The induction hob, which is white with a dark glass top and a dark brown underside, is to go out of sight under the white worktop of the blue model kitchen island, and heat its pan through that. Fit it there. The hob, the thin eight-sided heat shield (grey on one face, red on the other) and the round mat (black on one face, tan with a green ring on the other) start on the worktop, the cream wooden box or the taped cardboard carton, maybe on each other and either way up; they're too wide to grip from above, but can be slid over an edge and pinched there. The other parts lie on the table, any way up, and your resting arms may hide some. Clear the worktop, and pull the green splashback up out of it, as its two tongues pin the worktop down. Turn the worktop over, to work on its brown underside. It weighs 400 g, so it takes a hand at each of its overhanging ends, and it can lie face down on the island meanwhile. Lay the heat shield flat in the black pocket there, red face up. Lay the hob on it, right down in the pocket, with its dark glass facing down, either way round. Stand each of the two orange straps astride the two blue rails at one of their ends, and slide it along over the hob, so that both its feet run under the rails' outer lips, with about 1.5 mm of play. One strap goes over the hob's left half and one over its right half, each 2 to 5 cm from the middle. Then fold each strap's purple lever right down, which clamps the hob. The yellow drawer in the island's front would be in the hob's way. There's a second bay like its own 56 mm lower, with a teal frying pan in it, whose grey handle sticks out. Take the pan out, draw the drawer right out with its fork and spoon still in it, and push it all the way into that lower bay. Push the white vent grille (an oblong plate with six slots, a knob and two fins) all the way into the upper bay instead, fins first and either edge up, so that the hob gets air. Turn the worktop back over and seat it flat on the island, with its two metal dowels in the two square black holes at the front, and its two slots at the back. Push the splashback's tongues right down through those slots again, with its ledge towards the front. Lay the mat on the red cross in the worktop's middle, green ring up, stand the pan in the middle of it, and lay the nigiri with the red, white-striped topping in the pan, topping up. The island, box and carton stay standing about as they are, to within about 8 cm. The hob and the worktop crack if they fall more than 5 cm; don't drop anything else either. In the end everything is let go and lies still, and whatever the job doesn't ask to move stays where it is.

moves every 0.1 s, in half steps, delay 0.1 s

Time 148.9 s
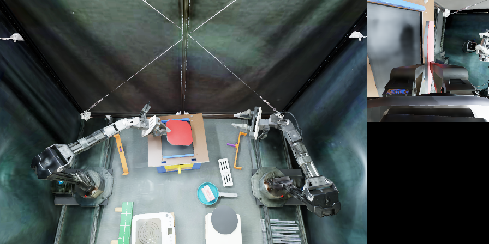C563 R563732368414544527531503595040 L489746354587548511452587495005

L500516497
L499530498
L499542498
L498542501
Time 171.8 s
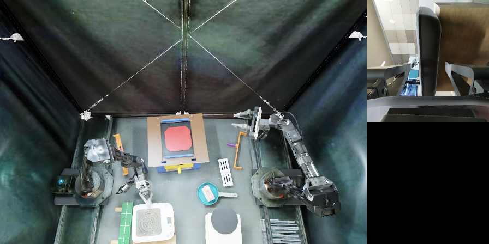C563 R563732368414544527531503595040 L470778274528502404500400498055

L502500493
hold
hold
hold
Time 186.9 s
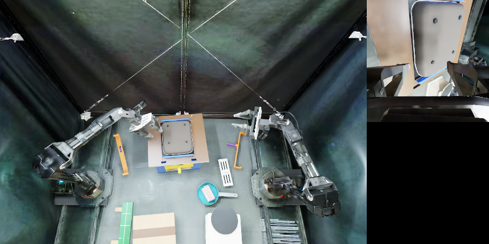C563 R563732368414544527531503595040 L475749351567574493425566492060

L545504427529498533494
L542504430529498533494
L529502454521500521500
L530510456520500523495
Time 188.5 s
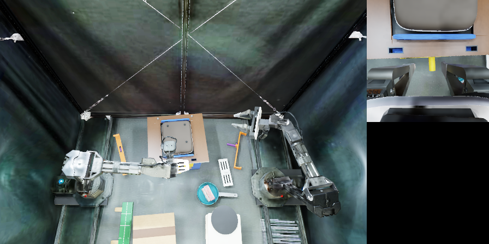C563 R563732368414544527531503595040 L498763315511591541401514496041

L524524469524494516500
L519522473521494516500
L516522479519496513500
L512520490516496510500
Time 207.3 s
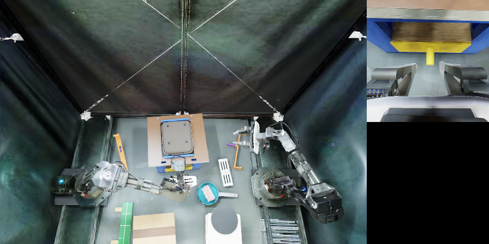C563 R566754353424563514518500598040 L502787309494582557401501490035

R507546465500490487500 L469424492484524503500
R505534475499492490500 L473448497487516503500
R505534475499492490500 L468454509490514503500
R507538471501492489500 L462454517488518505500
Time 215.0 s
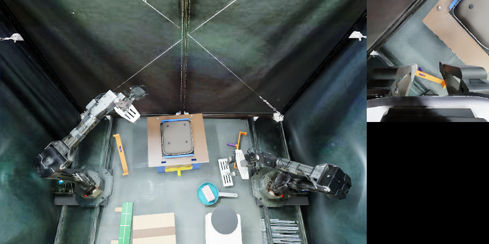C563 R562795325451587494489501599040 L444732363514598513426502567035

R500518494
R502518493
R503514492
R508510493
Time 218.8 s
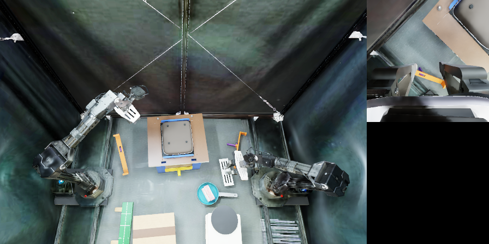C563 R562794323453588491489504599015 L444732363514598513426502567035

R485424497515482490490
R471446488521472485490
R463464482523468480490
R458476478524466479490
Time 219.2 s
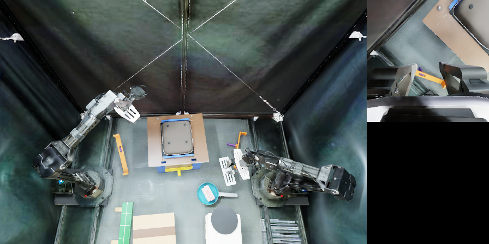C563 R559785320462592494477497597015 L444732363514598513426502567035

R455482478526466478490
R454484477526468478490
R451484474527468479490
R450486472529468478490
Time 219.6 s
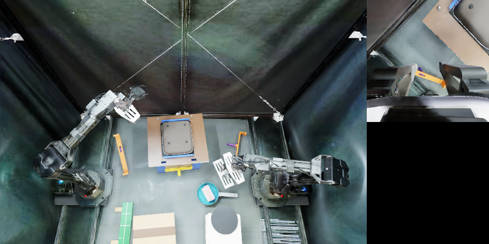C563 R553784316476597500460490591015 L444732363514598513426502567035

R447486472530468480490
R447486472530470480490
R447486475530472480490
R447486475530474480490
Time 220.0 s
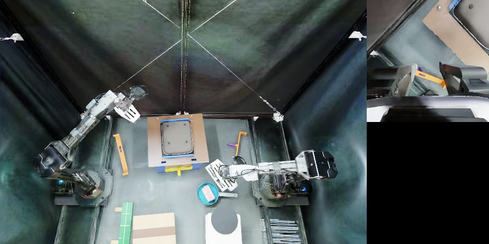C563 R545784310489599513441483579015 L444732363514598513426502567035

R444484474531474481490
R442484479533474483490
R442484481533474483490
R439482487533474483490
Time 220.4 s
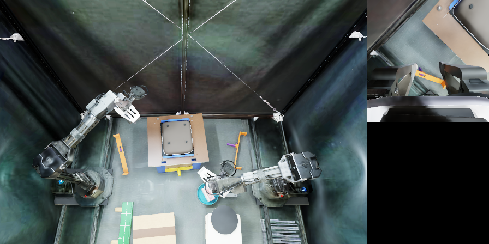C563 R536784305500596530427480565015 L444732363514598513426502567035

R437482491533474483490
R436480497533474483490
R438482498533476483490
R436480499534476484490
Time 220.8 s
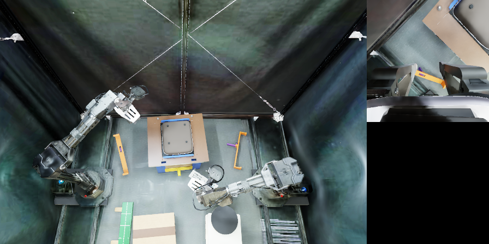C563 R526785303507588548415480549015 L444732363514598513426502567035

R436478499534476484490
R438476501534476484490
R439474502534476484490
R439474502534476484490
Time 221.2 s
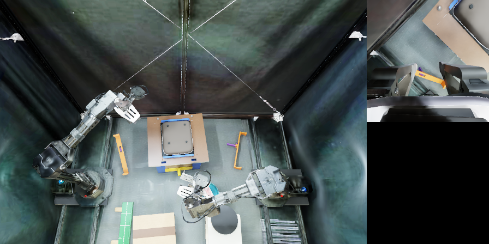C563 R516786302509576565406484531015 L444732363514598513426502567035

R437474504534478484490
R440472507535478486490
R445472510534480487490
R461470507523486493490
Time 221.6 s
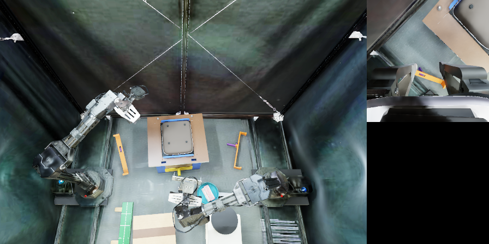C563 R507787303508560580401493515015 L444732363514598513426502567035

R471470512516490497490
R475470516514492498490
R476472521513492500490
R482470516510496502490
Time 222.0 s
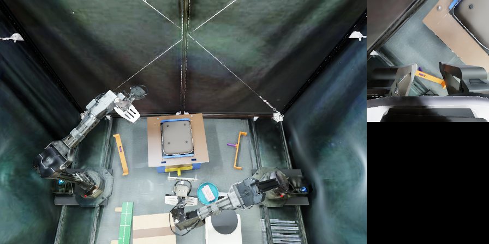C563 R503788304506551586400499507015 L444732363514598513426502567035

R485470516505498506490
R489470518501500507490
R490472522501500507490
R491472523501502507490
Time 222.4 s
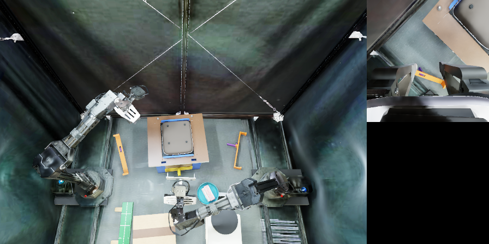C563 R501788306504549587400500505015 L444732363514598513426502567035

R494472524502502506490
R497474524502502506490
R497474521
R497472515
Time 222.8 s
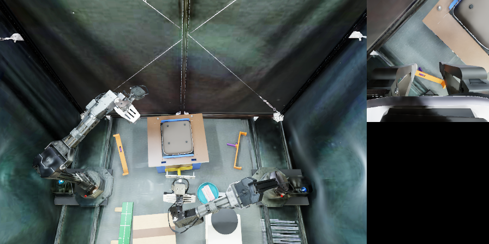C563 R501789308504549587400500505015 L444732363514598513426502567035

R496470511
R498470510
R498470510
R498470510
R495470510
R495470510
R497472508
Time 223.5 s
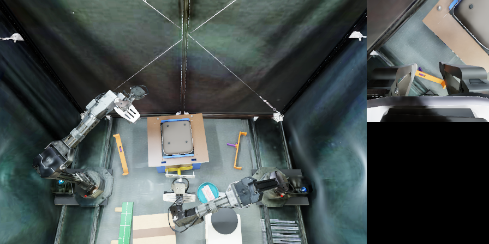C563 R501789308504549587400500505015 L444732363514598513426502567035

R498472507
R498472507
R498474507
R498476504
R498476504
R498476504
R498476504
R498476504
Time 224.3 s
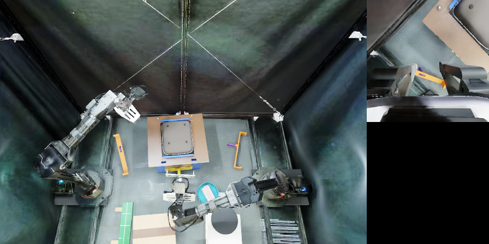C563 R501788309504548587400499505015 L444732363514598513426502567035

R498482504
R500488503
R500494500
R500496500
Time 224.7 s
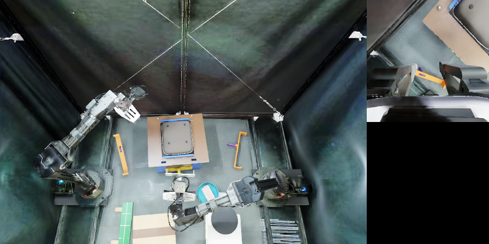C563 R500786309504548587400498505015 L444732363514598513426502567035

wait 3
R498496501
R498496501
hold
hold
R500496503
R499492508499500498490
R499490511
R498490513496500498490
R499494508
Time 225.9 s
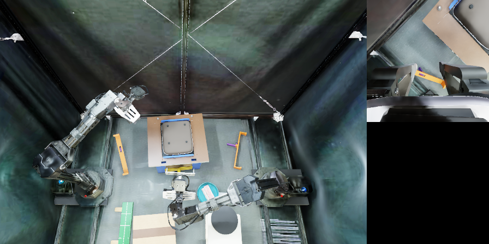C563 R500784311504549587400498506015 L444732363514598513426502567035

R500496503
hold
hold
hold
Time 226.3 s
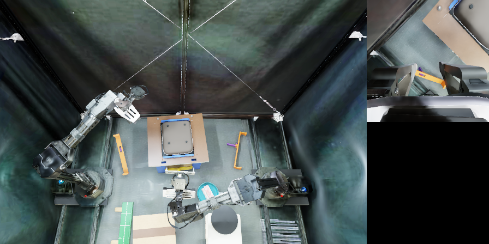C563 R500783312504550587400498506015 L444732363514598513426502567035

hold
R499502508
R499502517
R497502524
R496500530
R497498521
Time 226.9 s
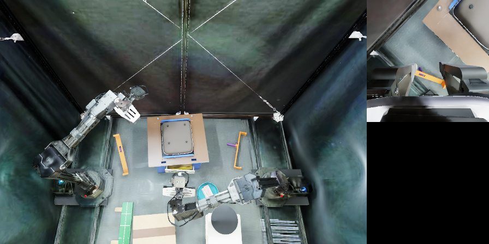C563 R500784314504550586400499506015 L444732363514598513426502567035

R498498513
R497498505
R496500501
R489500499
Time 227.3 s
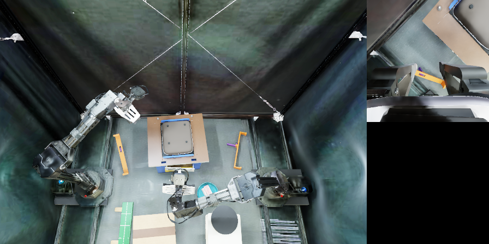C563 R500784316504550586400499506015 L444732363514598513426502567035

R482500500501498502490
R485502507503494500490
R489502515504490502490
R494502518503486500490
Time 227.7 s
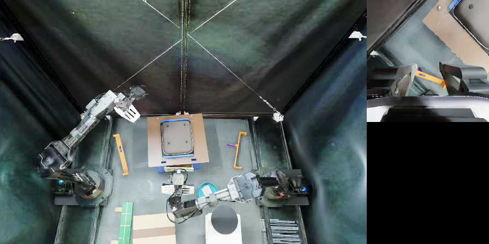C563 R499783316503550587400499504015 L444732363514598513426502567035

R497500518501486502490
R498500520500488503490
R500500521501490502490
R501500523501492502490
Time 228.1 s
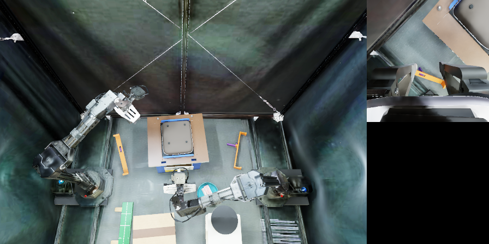C563 R499784318496550586400499496015 L444732363514598513426502567035

R504500520501492502490
R502498514501494502490
R502500511
R501500510
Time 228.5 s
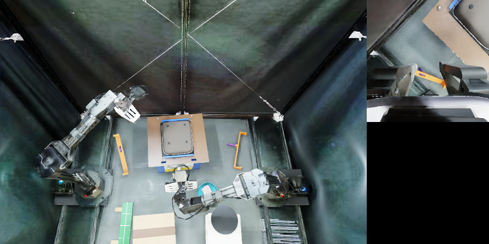C563 R499784319491550586400499490015 L444732363514598513426502567035

R501500510
R501498507
R501500507
R501500510
R501500510
R499500508
R499500508
R499500508
R499500508
R499500508
R499500508
R501500507
R501500507
R501500507
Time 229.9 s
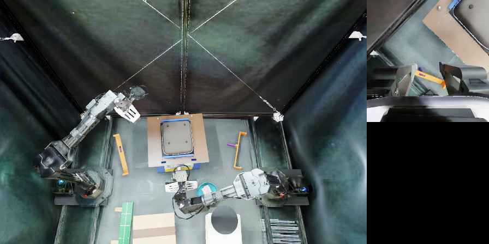C563 R499784320491550586401499490015 L444732363514598513426502567035

R501500507
R501500507
R501500507
R500500506
R500500506
R500500506
R500500506
R500500506
R500500506
R501500504500502500514
R500500503
R499502508500500500506
R495506491
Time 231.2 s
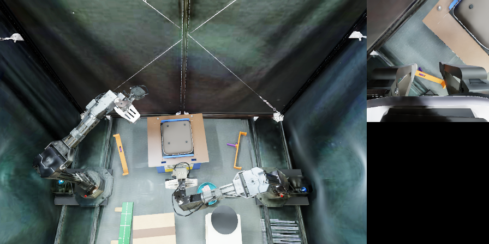C563 R500783323493549587400498493026 L444732363514598513426502567035

R494506490
R498506494
R497506497
R500506503
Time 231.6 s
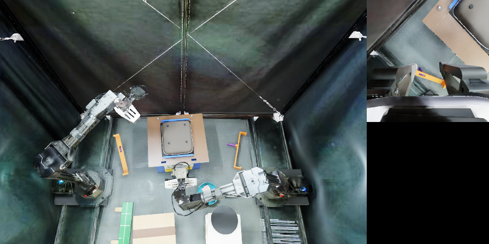C563 R499783323492549587400497492023 L444732363514598513426502567035

R501504507
R501506507
R502504509
R502504509
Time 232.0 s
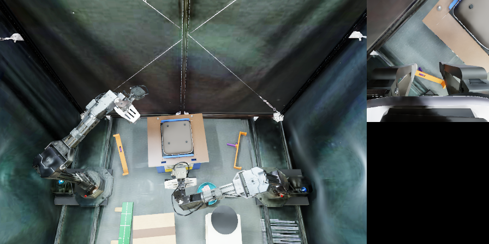C563 R498783323491549586400497491023 L444732363514598513426502567035

R505504509
R504504507
R504504507
R504504507
R504504507
R504504507
R507498478 L490516498497490500500
R510492450 L478532495496478501500
R508492451 L479528497496480501500
R504486425 L475526498496480501500
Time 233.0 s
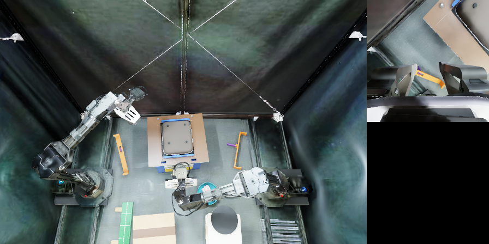C563 R500782323493548587400498494023 L443735362513598512422503562035

R503478402496492498500 L470530499496476501500
R501476397496492498500 L470530499496478501500
R519464421485484492500 L469534498496474501500
R536452450475478487500 L466540497493470501500
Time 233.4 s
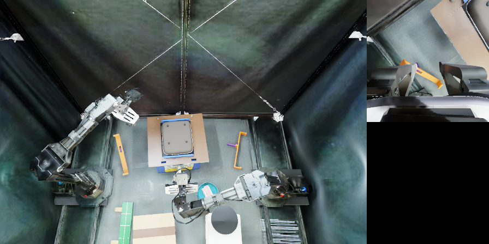C563 R501777314494549587400499494023 L439740361511599511414504551035

R530462467478482490500 L473530499496478501500
R534470487478484490500 L475526498496480501500
R544476505477482485500 L476528497496480501500
R549470514475480487500 L472532495496478501500
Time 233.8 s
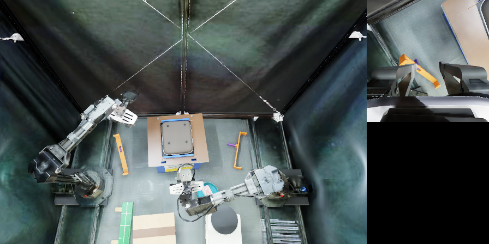C563 R507770315492559581401503488023 L437744361509599509409505541035

R551470520475480487500 L472532498496478501500
R549474521475480487500 L472532498496476501500
R549474521474480488500 L472534495496476501500
R532488504482484492500 L479524497498484501500
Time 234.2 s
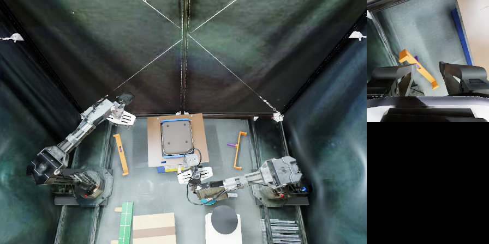C563 R515763323491569572402508480023 L433749360508599508404505529035

R531488502482484492500 L479524497497484503505
R538488507480480488500 L476528497497480503505
R545480519477478488500 L472532495496478501500
R529490507484484493500 L477522498498484501500
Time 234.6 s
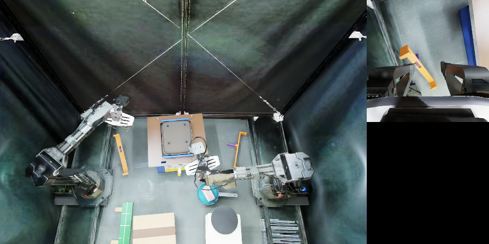C563 R523757330490576564404510473023 L431753359506600507402505519040

R528492505484484493500 L479524497496484501500
R532490507481480490500 L476528497496480501500
R541484520477480491500 L472534495496476501500
R526494509482486494500 L479524497497484503500
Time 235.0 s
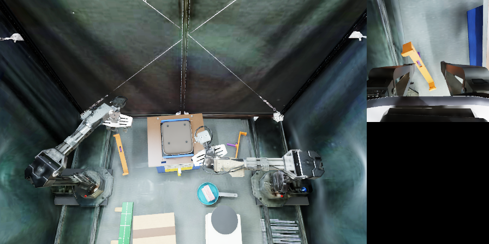C563 R530752337490582556407511466023 L428757359505600506401505509040

R524494506483484496500 L479524497497484503500
R528492508481478493500 L475528495497480503500
R538484520478478493500 L471534493496476501500
R523494509483486496500 L479524497498484501500
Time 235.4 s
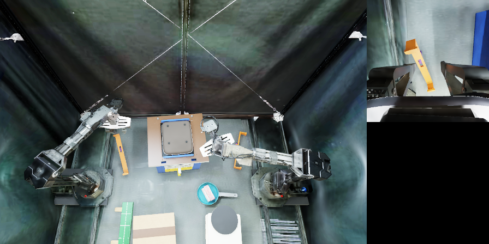C563 R538748344489587548409511459023 L426761358504600505400504499040

R518490508485484497500 L479526497497484503500
R519484510482478497500 L476530494496482501500
R531474524479478497500 L474534494496478501500
R513484512484486500500 L480524496497484503500
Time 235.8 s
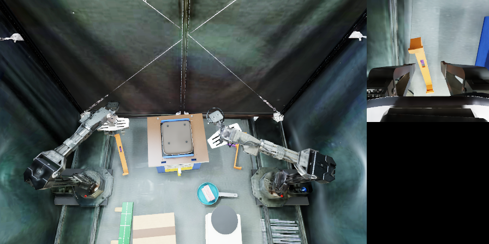C563 R547745350490591539413511453023 L424765357503600504401504489040

R512484511484484500500 L483522496497484503500
R515482514483478499500 L483526496496484501500
R526476528480478498500 L479530494496482501500
R511484516484484500500 L483524496497486503500
